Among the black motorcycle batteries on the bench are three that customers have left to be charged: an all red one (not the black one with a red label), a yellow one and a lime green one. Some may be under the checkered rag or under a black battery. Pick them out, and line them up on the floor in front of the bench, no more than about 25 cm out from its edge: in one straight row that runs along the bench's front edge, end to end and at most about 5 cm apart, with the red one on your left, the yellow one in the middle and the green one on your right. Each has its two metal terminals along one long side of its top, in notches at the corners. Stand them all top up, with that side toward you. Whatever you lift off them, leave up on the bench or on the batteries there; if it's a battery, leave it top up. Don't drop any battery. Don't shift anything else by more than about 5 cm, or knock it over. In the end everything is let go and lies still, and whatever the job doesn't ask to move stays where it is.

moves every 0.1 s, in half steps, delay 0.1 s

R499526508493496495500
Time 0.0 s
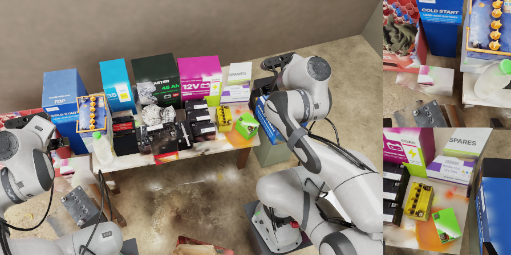C558 R566733433485587547595500530089e597690284 L375735375486588546596500528088e434689236

R499550517488492492500
R498576525481486487500
R497592534479482484500
R498594541479482484500
R499594545479480484500
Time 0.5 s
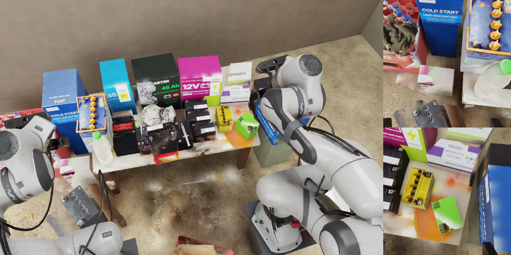C558 R566743434487592538594499535089e596684291 L375735375486588546596500528088e434689236

R500592550479480484500
R500588550480480486500
R500586552480478486500
R500586552478478487500
R500586552478478487500
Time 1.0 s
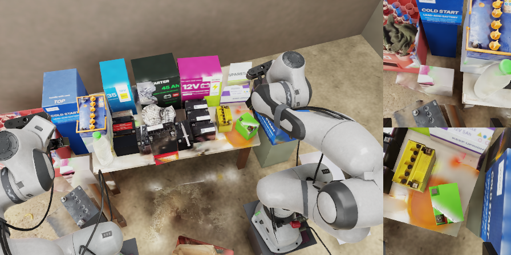C558 R565761439491597522589498545089e594671309 L375735375486588546596500528088e434689236

R500584552478480487500
R500578550481480487500
R500568547484482490500
R501556541487484490500
R503542537491486492500
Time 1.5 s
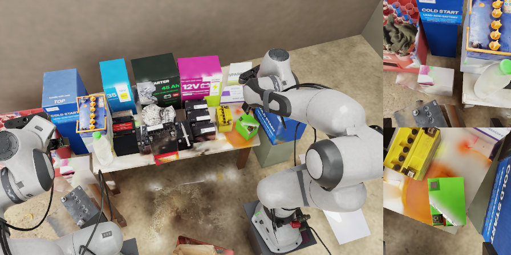C558 R564777443496600507584499554089e589663330 L375735375486588546596500528088e434689236

R501532533493488495500
R502524530496490495500
R502520527497492497500
R501516523499492498500
R501516523499492498500
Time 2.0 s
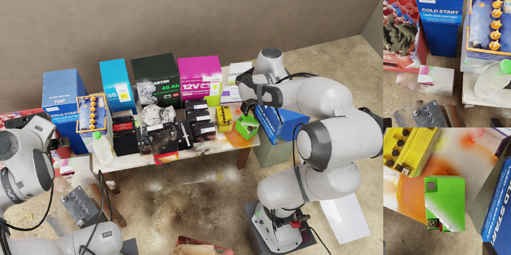C558 R564783446499600501582500557089e586662341 L375735375486588546596500528088e434689236

R500514521499492498500
R500514521499492498500
R500510521500494500500
R500504518
R500500518
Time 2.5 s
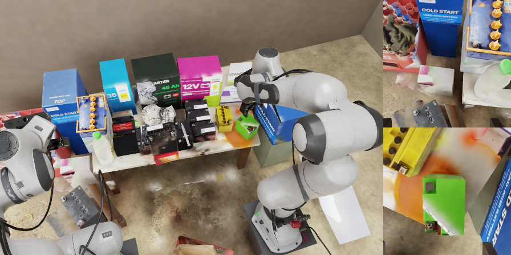C558 R564787447501600498581501559089e585662345 L375735375486588546596500528088e434689236

R499496517504496502500
R499494514504496502500
R499494514504496502500
R499496511
R499498508
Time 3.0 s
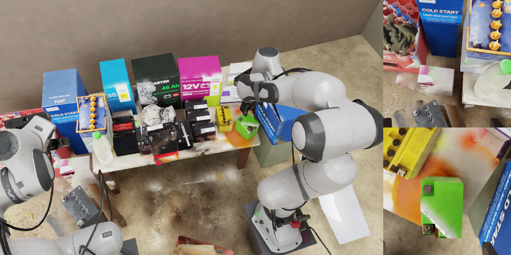C558 R564786448500600499580500560089e584662346 L375735375486588546596500528088e434689236

hold
hold
hold
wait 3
R500530500
R498560501
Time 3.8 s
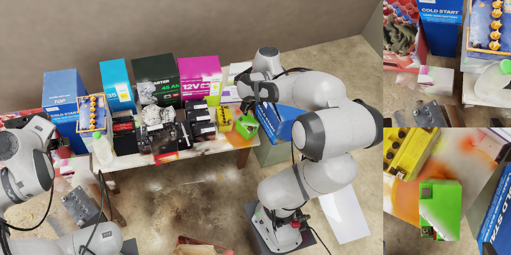C558 R564786449500600499579500561089e584662347 L375735375486588546596500528088e434689236

R498562501
R497580497
R496588495
R496592495500502503500
R496594493
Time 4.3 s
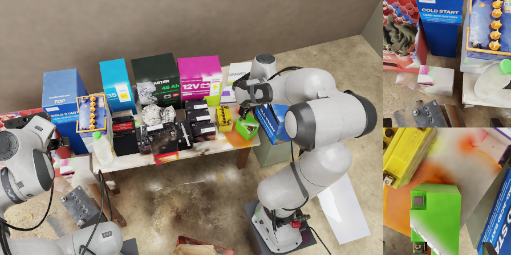C558 R564798451501600500579499561089e581662356 L375735375486588546596500528088e434689236

R498594491
R498588491
R498584491
R499566493
R498550491
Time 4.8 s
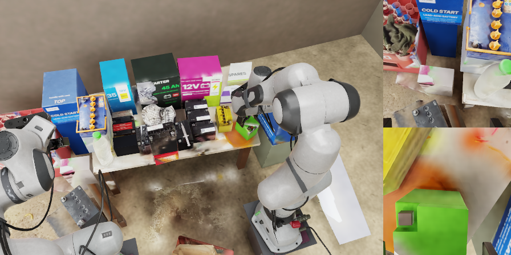C558 R564814451500600500580500561089e576665368 L375735375486588546596500528088e434689236

R496528493
R495512494
R493504495500502503460
R493500495500502503460
R493498495500502503460
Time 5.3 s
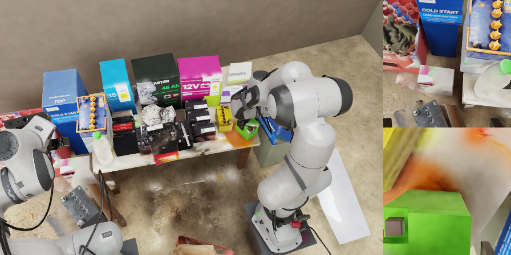C558 R564819450501600500580500560081e574667373 L375735375486588546596500528088e434689236

R493498495498500501460
R499498496500500500460
R502498496500500500460
R502498496500500500460
R502498496500500500460
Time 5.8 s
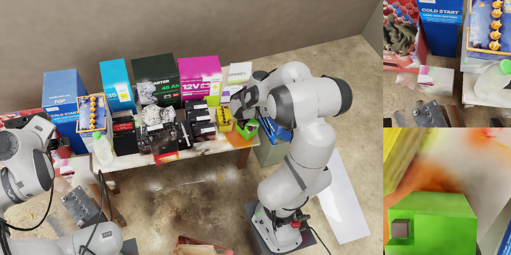C558 R563819450500600499580500560065e574667372 L375735375486588546596500528088e434689236

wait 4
R502482496
R502464496
R502436490
R503408485
R502384477
R501366476
R502366477506504500490
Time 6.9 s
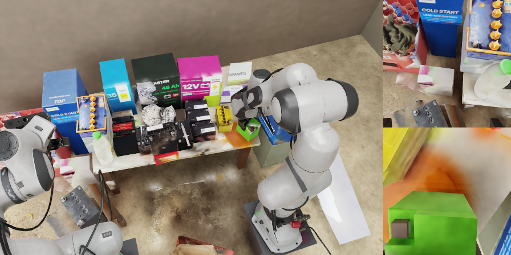C558 R564814446500600497579502562065e576665367 L375735375486588546596500528088e434689236

R502372477506504500490
R502400487506506500490
R502426496506506500490
R501446504504504499490
R501458510503504497490
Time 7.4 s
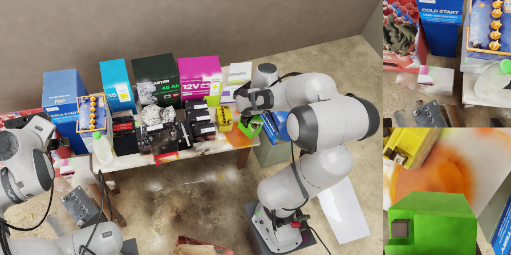C558 R564802442499600498579502561065e582662352 L375735375486588546596500528088e434689236

R502460514503504497490
R501460517505504496490
R500460518504504499490
R499466517
R498478513
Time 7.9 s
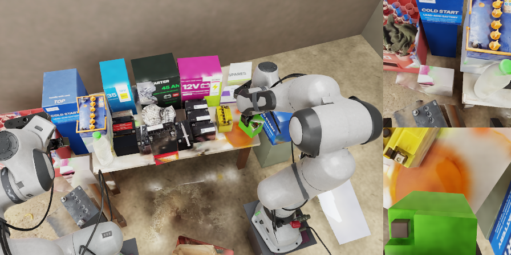C558 R564798442500600499580501560065e583662349 L375735375486588546596500528088e434689236

R500492506
R500504500
R502510499
R500510500
R500510500
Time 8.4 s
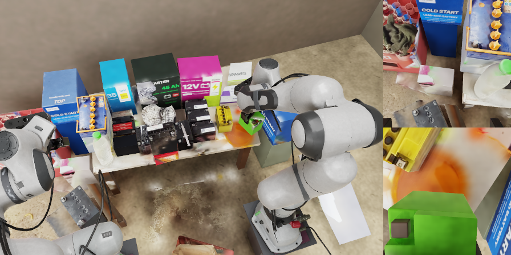C558 R564795443499600500580501560065e584662347 L375735375486588546596500528088e434689236

R500510500
R498508501
R498504504
R498502504
R498500507
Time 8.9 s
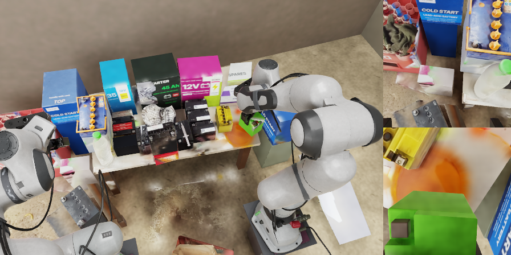C558 R564797443500600498580501560065e584662348 L375735375486588546596500528088e434689236

R498498507
R498498507
R479500484503492500490
R459504461502486499490
R442506437502480499490
R430508417501476502490
R430504407501476502490
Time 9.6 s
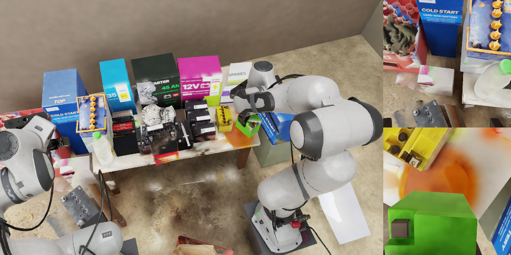C558 R559798440501600498576501565065e583662347 L375735375486588546596500528088e434689236

R450500425503484503490
R451498426503484503490
R450498425504484505490
R440498417504482505490
R451498429504486505490
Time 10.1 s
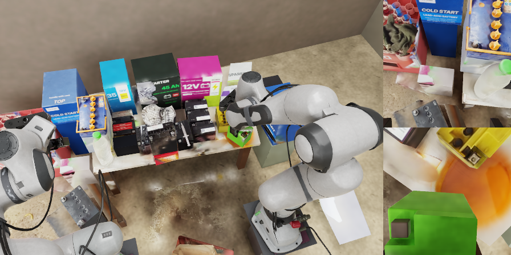C558 R549799428502600498567500574065e585662342 L375735375486588546596500528088e434689236

R447498424504486505490
R446500423502486506490
R436502415501484504490
R449500430501488504490
R448504426501486504490
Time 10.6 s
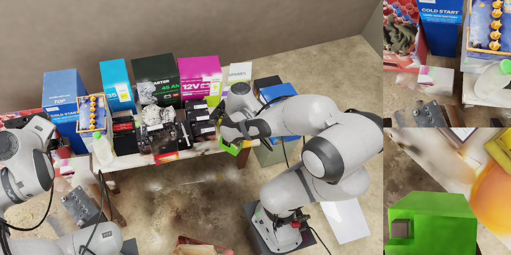C558 R539800417503600499558499582065e587662336 L375735375486588546596500528088e434689236

R448506426501486507490
R442508418501484507490
R453506432500488506490
R454514429501486504490
R452520428501486504490
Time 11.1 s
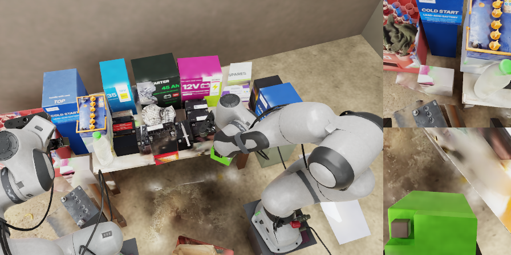C558 R529802406502600499548500588065e588662334 L375735375486588546596500528088e434689236

R449528420501484504490
R460524434498488504490
R463536434498486504490
R463548437498486504490
R459560433498484504490
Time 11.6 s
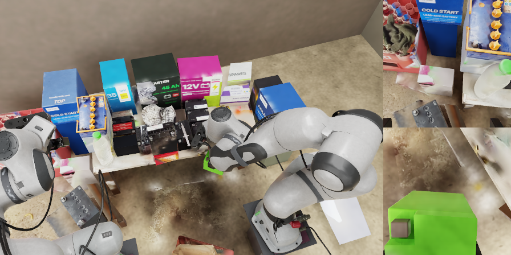C558 R521805395501600500538499592065e587662335 L375735375486588546596500528088e434689236

R469552442497488503490
R474562444497486500490
R476570447497486500490
R476582444497484500490
R484568453497488500490
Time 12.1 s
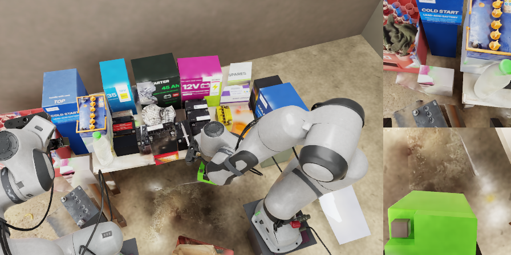C558 R515814386500600501527499596065e578662342 L375735375486588546596500528088e434689236

R491576455497488500490
R492582460497486500490
R491592461497482500490
R496576467497486500490
R497584469496488498490
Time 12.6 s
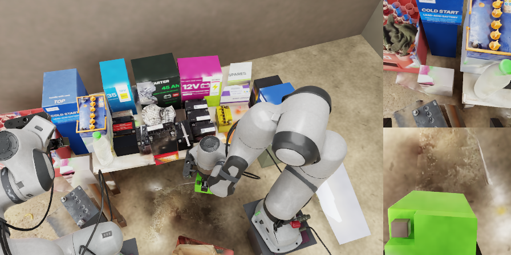C558 R511827379500600501516499599065e563664353 L375735375486588546596500528088e434689236

R498588473497486500490
R497598471499484498490
R502580472499488498490
R505586472497486497490
R508590475499484498490
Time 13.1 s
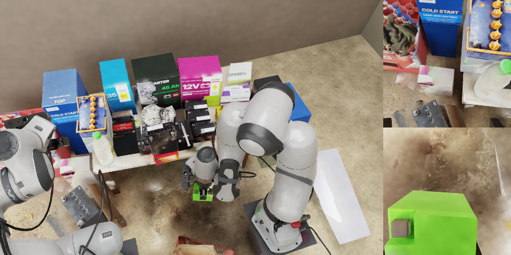C558 R509841375500600500506500600065e544673363 L375735375486588546596500528088e434689236

R509598479499480498490
R516580484500484497490
R520586486500482497490
R521588490502478499490
R522596492502476499490
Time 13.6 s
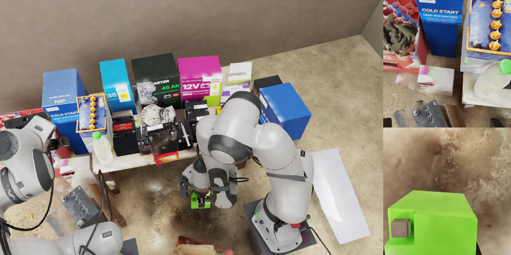C558 R506856371500600499497501600065e526686364 L375735375486588546596500528088e434689236

R527576495502480499490
R530580498500482497490
R533584501500480497490
R532590504502480499490
R534572503502484499490
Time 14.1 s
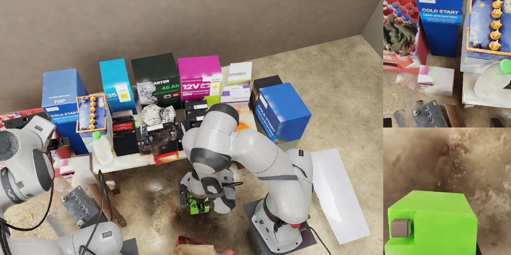C558 R505871370500600499486501599065e513702365 L375735375486588546596500528088e434689236

R535576502502488499490
R538580502502492499490
R537586503503494497490
R537568503
R538566502
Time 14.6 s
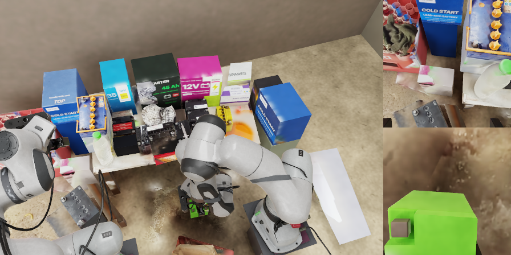C558 R504886370499600499481501598065e506719366 L375735375486588546596500528088e434689236

R537558500
R538550499
R540544498
R541536496
R543526498
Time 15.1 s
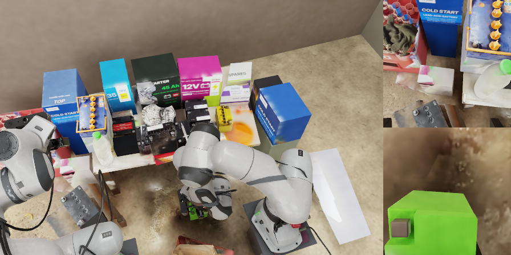C558 R504898371499600499480501598065e503731366 L375735375486588546596500528088e434689236

R544518497
R544514497
R544510497
R544506497e501512507
R547506497e501512507
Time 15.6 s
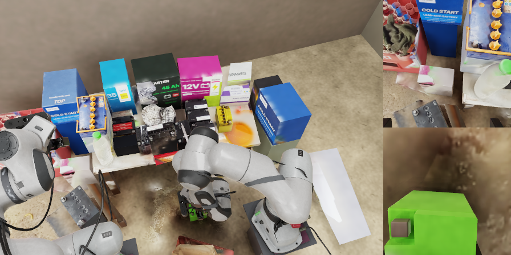C558 R503903371499600500480500598065e502736366 L375735375486588546596500528088e434689236

R549506496
R549500496
R550498497
R551498499
R553498497
R553498497
R551498499
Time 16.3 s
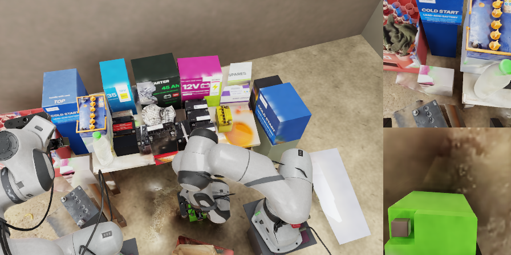C558 R503904371499600500480499598065e502738365 L375735375486588546596500528088e434689236

R550498497
R550498497498498494490
R541498496498500494490
R525496495
R509496495
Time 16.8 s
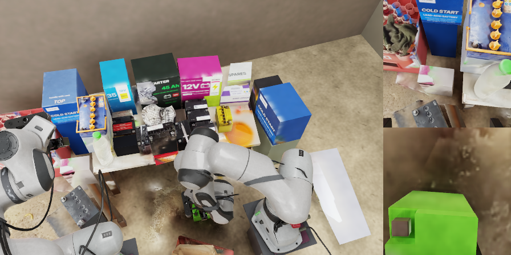C558 R509904371500600500480500598065e502739367 L375735375486588546596500528088e434689236

R495496497
R487496498
R486496499
R486496499
R486496499
R486496499
R486496499
R490496501
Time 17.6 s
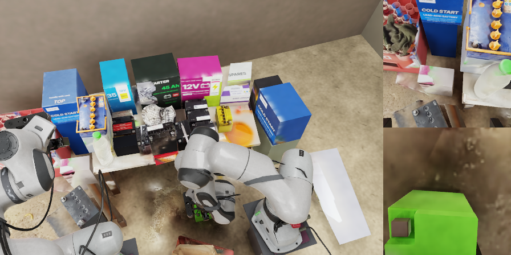C558 R510904370501600499480501598065e503739368 L375735375486588546596500528088e434689236

R495496504
R501498504
R504498505
R507498505
R505498503
